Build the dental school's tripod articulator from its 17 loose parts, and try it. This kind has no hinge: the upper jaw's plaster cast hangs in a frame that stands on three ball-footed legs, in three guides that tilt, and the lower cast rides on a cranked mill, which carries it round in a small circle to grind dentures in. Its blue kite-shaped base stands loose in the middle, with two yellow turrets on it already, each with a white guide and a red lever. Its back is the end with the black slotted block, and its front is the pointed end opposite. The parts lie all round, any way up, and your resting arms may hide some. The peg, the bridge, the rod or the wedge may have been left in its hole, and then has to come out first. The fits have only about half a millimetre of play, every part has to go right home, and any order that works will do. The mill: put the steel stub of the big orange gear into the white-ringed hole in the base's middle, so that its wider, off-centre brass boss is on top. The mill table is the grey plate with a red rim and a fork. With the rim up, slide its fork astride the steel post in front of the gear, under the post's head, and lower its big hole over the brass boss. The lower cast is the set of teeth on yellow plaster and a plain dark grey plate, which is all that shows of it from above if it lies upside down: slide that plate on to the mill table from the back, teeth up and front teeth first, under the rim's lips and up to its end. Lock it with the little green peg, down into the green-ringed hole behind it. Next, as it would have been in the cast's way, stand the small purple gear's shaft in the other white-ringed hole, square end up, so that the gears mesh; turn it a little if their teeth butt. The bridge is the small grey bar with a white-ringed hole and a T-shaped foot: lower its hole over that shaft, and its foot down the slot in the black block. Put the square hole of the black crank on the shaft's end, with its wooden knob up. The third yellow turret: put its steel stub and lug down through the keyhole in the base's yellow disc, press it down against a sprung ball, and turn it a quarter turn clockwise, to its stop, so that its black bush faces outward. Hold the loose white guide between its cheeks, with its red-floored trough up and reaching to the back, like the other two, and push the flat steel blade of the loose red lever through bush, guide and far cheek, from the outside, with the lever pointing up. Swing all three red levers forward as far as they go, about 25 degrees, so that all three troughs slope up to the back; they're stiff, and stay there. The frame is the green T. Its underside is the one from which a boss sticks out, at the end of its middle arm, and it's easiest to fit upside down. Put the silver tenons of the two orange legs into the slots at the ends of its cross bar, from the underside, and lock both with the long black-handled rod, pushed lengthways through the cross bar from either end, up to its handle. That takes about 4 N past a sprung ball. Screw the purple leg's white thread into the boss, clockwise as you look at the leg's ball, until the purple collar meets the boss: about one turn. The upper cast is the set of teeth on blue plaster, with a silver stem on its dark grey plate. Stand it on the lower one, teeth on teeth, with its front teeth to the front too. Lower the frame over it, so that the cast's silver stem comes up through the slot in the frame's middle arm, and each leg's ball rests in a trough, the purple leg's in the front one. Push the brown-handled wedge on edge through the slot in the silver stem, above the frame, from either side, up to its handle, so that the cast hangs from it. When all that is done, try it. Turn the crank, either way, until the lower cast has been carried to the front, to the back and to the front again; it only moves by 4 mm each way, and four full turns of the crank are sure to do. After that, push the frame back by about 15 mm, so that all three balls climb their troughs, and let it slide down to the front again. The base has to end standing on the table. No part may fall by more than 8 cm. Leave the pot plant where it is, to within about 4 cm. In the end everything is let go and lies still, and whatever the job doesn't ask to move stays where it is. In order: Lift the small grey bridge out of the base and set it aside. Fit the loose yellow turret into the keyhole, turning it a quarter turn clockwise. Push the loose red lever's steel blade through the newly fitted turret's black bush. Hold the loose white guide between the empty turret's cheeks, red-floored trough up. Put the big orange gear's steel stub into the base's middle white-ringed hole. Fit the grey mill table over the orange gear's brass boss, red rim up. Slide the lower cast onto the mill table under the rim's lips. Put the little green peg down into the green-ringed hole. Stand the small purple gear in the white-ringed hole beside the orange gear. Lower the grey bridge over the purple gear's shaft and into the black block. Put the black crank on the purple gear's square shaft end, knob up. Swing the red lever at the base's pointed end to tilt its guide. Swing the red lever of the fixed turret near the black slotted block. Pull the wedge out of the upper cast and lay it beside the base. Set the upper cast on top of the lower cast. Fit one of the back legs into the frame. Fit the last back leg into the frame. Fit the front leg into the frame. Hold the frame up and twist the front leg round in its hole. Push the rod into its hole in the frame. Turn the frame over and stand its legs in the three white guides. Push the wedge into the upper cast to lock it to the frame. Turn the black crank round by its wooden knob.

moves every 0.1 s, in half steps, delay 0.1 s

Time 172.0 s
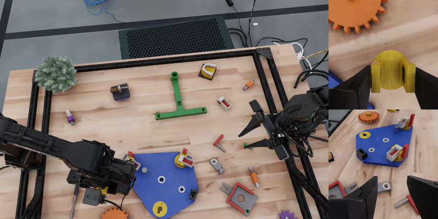C566 R553684302420554473468501595033 L448709274491598480401493512039

L562482488519402512490
L562484486519398510490
L560486486517398508490
L560486484516398506490
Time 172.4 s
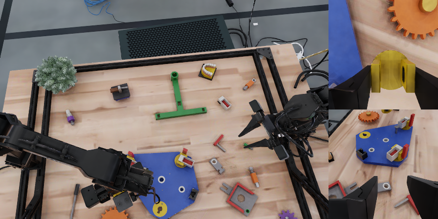C566 R553684302420554473468501595033 L461706271494599489417489446039

L558494484514400503490
L558498484514400501490
L556506484514398499490
L556510482513398495490
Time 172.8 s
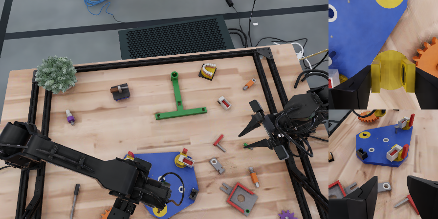C566 R553684302420554473468501595033 L473705268497600497472496404039

L552514481511398493490
L550516481509398491490
L550518479507400489490
L548518479507400489490
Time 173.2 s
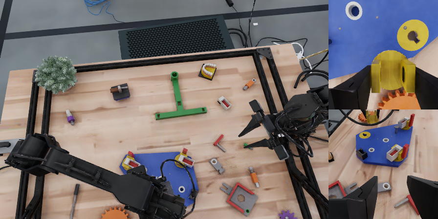C566 R553684302420554473468501595033 L484708264502600506542504409039

L540518482505410488490
L534518483503422488490
L521514488503446490490
L515510491501462492490
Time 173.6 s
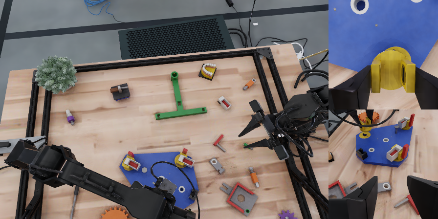C566 R553684302420554473468501595033 L492712261505599512585502448039

L506504497500484496490
hold
hold
hold
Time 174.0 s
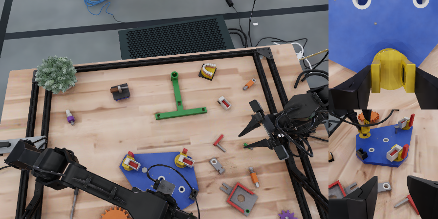C566 R553684302420554473468501595033 L493713260506599514591500458039

hold
L500502500
L500504500
L498510502
L500510502500502500490
L500510502
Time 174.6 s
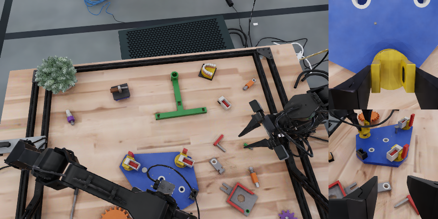C566 R553684302420554473468501595033 L493714260506599514591500458039

L500508500504502498490
L498508500508500497490
L498510498508500497490
L498508498
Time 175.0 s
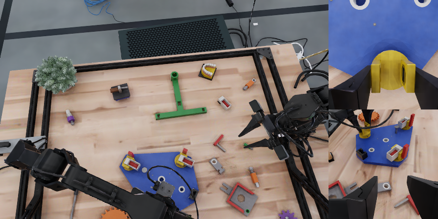C566 R553684302420554473468501595033 L493716260508598517590501456039

L500508498506500497490
L498510500509500495490
L498510498508500497490
L500510500506500499490
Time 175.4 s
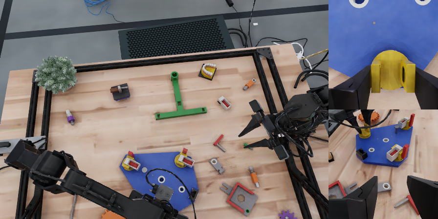C566 R553684302420554473468501595033 L493717260510597521590500456039

L500510498
L500508500
L500506500
L500506500
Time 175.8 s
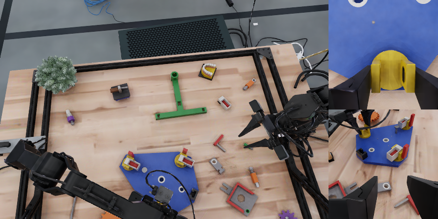C566 R553684302420554473468501595033 L493718260511597523590501456039

L498506500
L498506500
L498506500
L498504502
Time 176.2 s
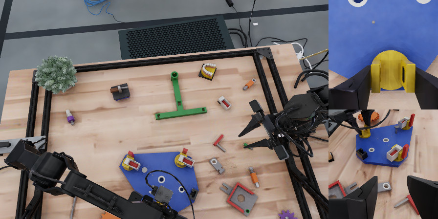C566 R553684302420554473468501595033 L493719260511597523590500456039

L498504500
L498504500
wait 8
L500506500500514500490
L500506500500530500490
L498504500500538500490
L500502498500540500490
L500502500500538500490
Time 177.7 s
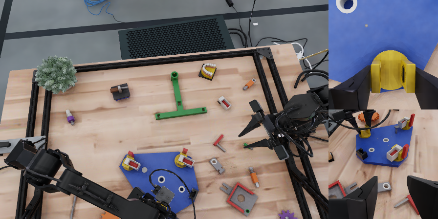C566 R553684302420554473468501595033 L493719260516597521580500440039

L500502500500538500490
L502502500500538500490
L500502498500540502490
L500502500500538500490
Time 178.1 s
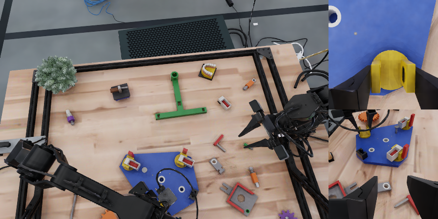C566 R553684302420554473468501595033 L493719259520597515561500421039

L502502500500538500490
L500502498500540500490
L500502498500538500490
L500502500500538500490
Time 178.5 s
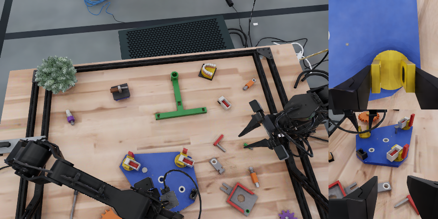C566 R553684302420554473468501595033 L493719259523597509538499407039

L500502500500538500490
L500502498500540500490
L500502498500540500490
L500502498500538502490
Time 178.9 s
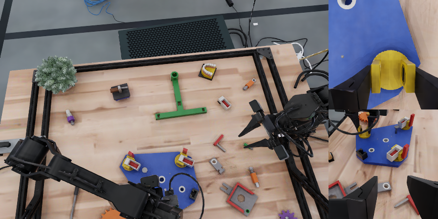C566 R553684302420554473468501595033 L493719259525597502512499401039

L500502498500538500490
L500502498500538500490
L498500498500538500490
L500500498498540500490
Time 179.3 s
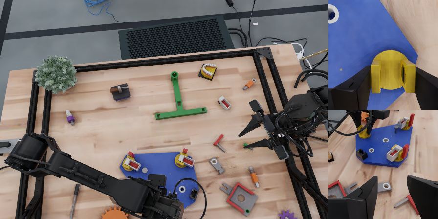C566 R553684302420554473468501595033 L493719259524597495486498401039

L498502500500540500490
L498502498500538500490
L498504498500538500490
L500502498500524500490
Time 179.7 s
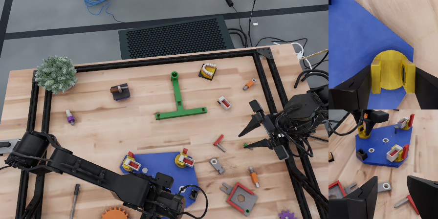C566 R553684302420554473468501595033 L493719259522597488460498408039

L500502498500508502490
hold
hold
L500500500
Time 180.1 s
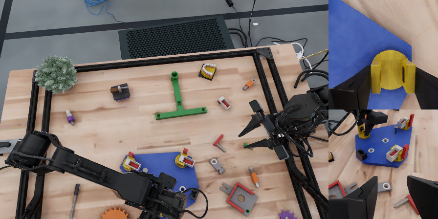C566 R553684302420554473468501595033 L493719258520597487454497411039

hold
hold
hold
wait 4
L500502500500500500514
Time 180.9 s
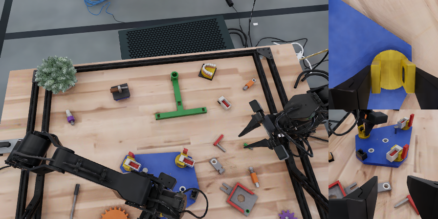C566 R553684302420554473468501595033 L493719258520597487454497411039

L500502500500500500510
L498502500500500500506
L500496500
hold
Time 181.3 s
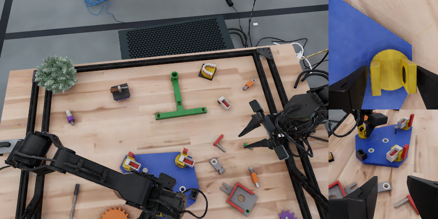C566 R553684302420554473468501595033 L493720258519597486454497411048

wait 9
R500504500499502494490 L500492502
R498508502495506487490 L498484504
R493514505490516475494 L491466505
R491520507488522465500 L487454509
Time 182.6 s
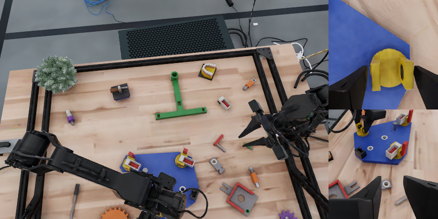C566 R553685303423559475472504596024 L492717259520597486454497411048

R489528507484532456500 L478432518498498496500
R489532509483538450500 L469418527497494490500
R489536509485542448500 L452410537496490483500
R487538509487544448500 L439406546494488479500
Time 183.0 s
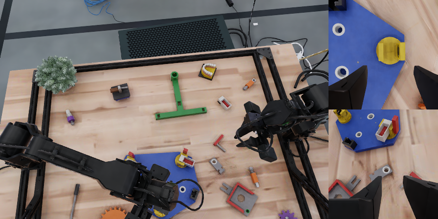C566 R550691304440579484498519598024 L488702263525596485456498410048

R487540509491546451500 L420414554492486475500
R487540511493548453500 L412420559491484471500
R491544511497550453500 L397440562491484469500
R491546511501552454500 L389454561491482467500
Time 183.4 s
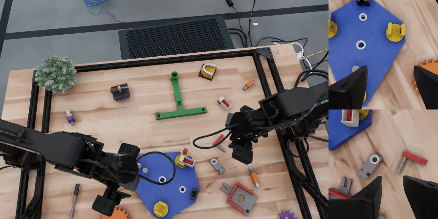C566 R548701306468595494536518591024 L472684273544588484465500406048

R493542509502546460500 L384484559490480463500
R493538509503540466500 L384502559488480461500
R495526506504526476500 L402526550489482465500
R498518504504518484500 L422540540491484469500
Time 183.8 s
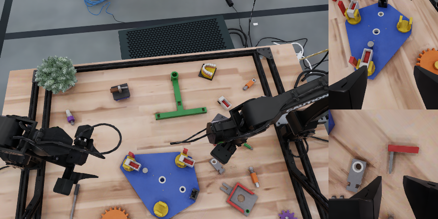C566 R546709309494600502565503576024 L449681285568572486478501402048

R498508504503508494500 L449536525492488477500
R500504500 L470528515494490483500
L489514507499496492500
L498506504
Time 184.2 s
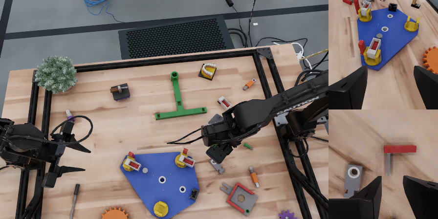C566 R546711309499600504569498572024 L440686290579560488486499401048

hold
hold
hold
hold
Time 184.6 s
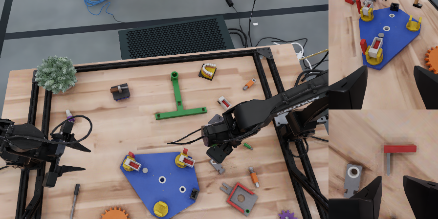C566 R546711309499600504569498572024 L440686290579560489487499401048

R500506500
R500512500
R498518500
R498522500
R498524500
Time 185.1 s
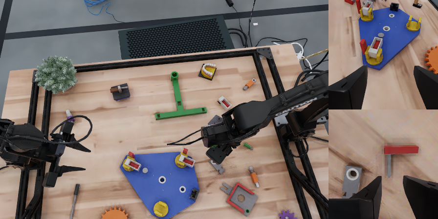C566 R546713309498600504569498572024 L440686290579560489487499401048

R498516500
R500514500
R500514500
R500516500
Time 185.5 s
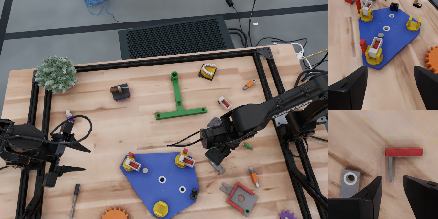C566 R546717309498600504569498572024 L440686290579560489487499401048

R498514500498500500500
R498512500
R500512500
R500512500
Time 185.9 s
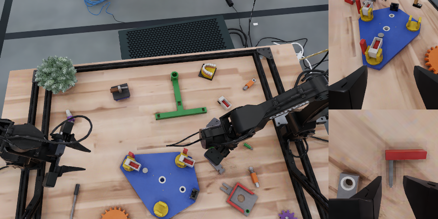C566 R546719309498600503569499572024 L440686290579560489487499401048

R500508500
R498506500
R500508500
R500510500
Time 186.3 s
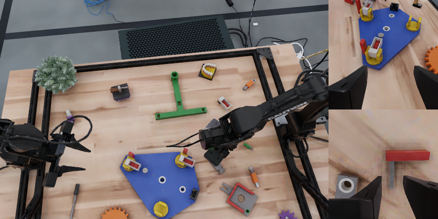C566 R546721309498600503569499572024 L440686290579560489487499401048

R500512500
R500510500
R500510500
R500510500
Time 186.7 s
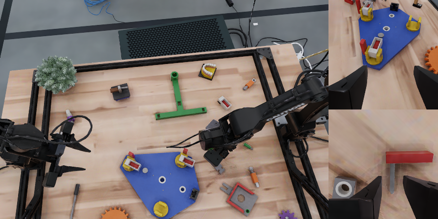C566 R546723309498600503569499572024 L440686290579560489487499401048

R500510500
R500506500
R500502500500500500476
R500502500500500500476
